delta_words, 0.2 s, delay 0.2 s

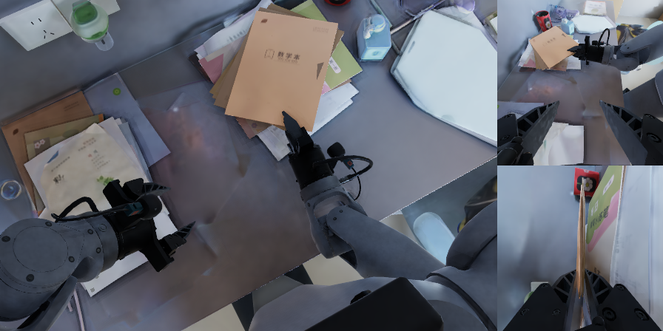R 74 765 275, -39 12 91, 11 99 -8, 8. L -115 638 75, 49 79 38, 61 0 -79, 66. Camera 837, 0 97 22, 100 0 0

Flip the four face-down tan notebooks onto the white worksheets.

R left 1 down 4 away 1 tipnear 3 cw 1 tipleft 3 close 8 L right 0 tipaway 0 open 1
